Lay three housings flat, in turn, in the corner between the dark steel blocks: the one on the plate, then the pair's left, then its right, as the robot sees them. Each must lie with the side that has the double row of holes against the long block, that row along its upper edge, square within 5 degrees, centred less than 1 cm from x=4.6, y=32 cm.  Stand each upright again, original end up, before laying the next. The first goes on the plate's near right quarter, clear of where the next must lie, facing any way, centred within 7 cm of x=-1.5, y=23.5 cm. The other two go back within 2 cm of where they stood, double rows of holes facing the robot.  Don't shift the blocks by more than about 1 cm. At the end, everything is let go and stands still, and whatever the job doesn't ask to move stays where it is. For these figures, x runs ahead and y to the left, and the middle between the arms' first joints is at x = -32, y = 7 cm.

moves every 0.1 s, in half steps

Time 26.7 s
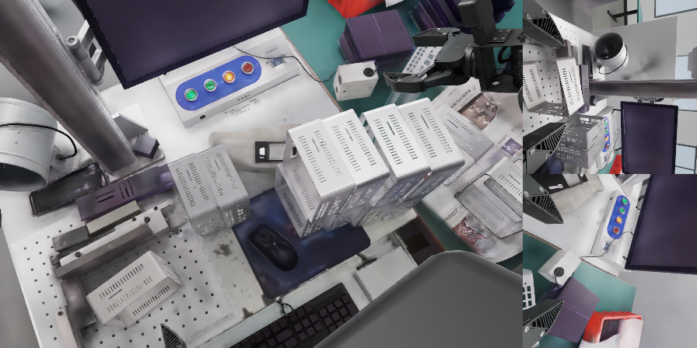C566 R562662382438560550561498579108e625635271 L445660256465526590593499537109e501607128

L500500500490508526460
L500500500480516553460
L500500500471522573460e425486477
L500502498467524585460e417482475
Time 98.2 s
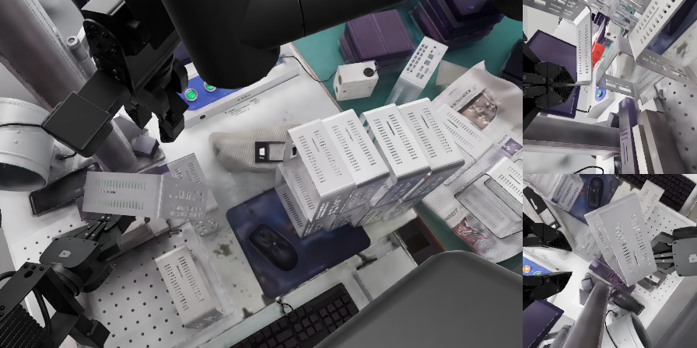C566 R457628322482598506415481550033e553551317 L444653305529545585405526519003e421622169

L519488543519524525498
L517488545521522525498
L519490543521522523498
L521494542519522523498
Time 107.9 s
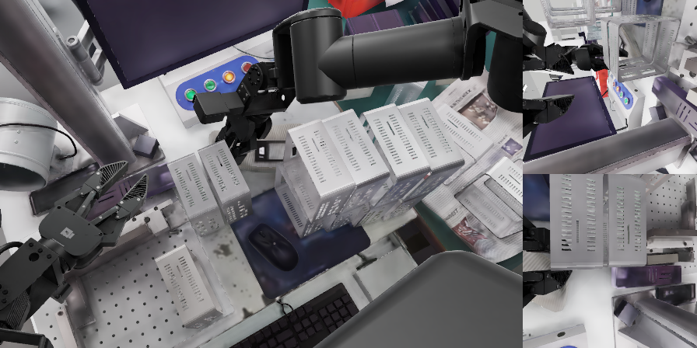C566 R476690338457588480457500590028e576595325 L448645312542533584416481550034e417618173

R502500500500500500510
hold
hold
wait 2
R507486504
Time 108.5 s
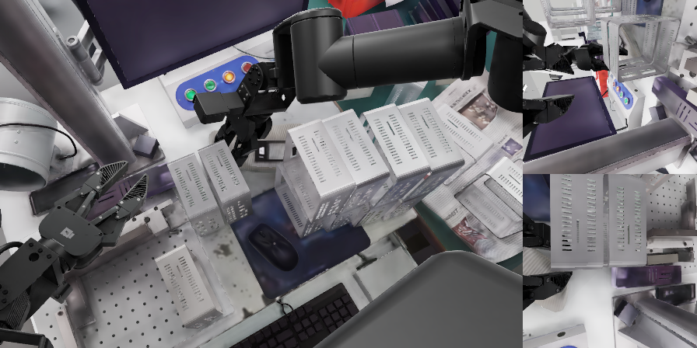C566 R476690338457588480457500590034e577594325 L448645312542533584416481550034e417618173

R515470507
R523450515
R527438516
R525436518
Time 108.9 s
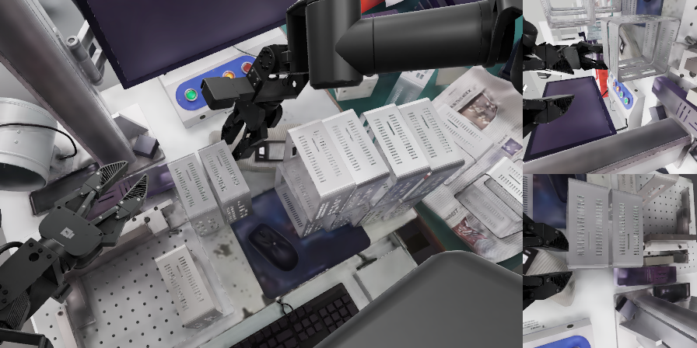C566 R481681340458588479457501590034e582590326 L448645312542533584416481550034e417618173

R523440517
R519452515
R516460512
R509476506
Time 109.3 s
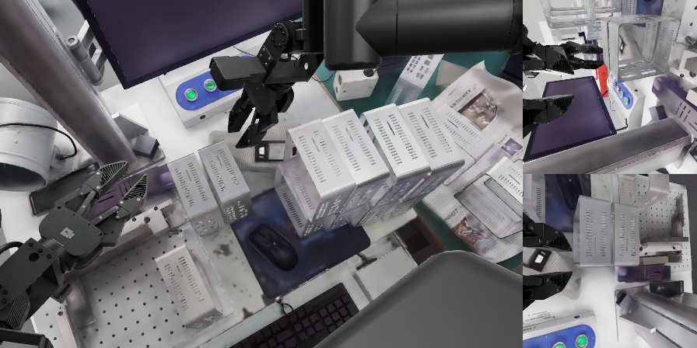C566 R485672342457588480457500590034e587585326 L448645312542533584416481550034e417618173

R502490502
hold
hold
hold
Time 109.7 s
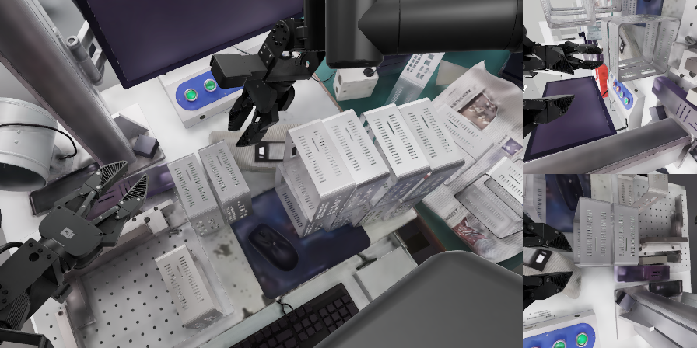C566 R485672342457588480457500590034e587585326 L448645312542533584416481550034e417618173

hold
hold
hold
hold
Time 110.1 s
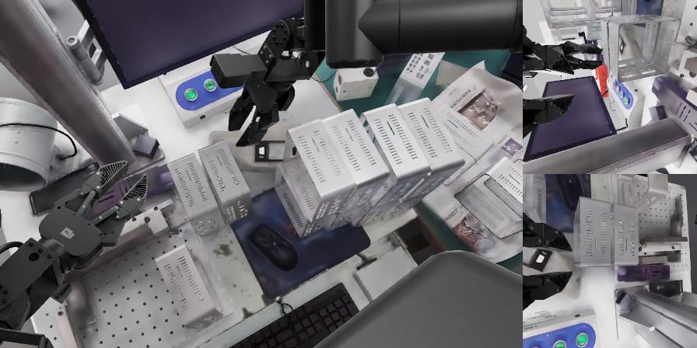C566 R485672342457588480457500590034e587585326 L448645312542533584416481550034e417618173

hold
hold
hold
hold
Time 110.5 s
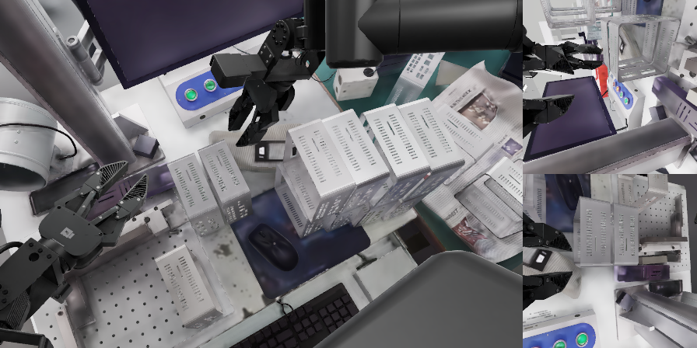C566 R485672342457588480457500590034e587585326 L448645312542533584416481550034e417618173

done
